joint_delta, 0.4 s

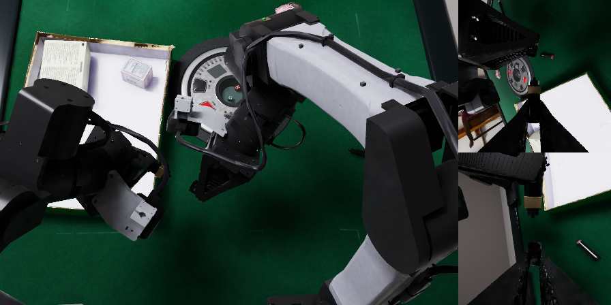R joints 22 103 69 -80 -41 -54, 175 -36 114, -53 50 -68, 70 -19 -69, 15. L joints -30 56 35 -30 19 100, 208 47 137, 36 -58 -73, -53 51 -67, 15. Camera 1 2 704, 36 -12 -93, -4 -99 11

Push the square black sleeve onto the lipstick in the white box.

R518511516504491521485 L500500500499500500485
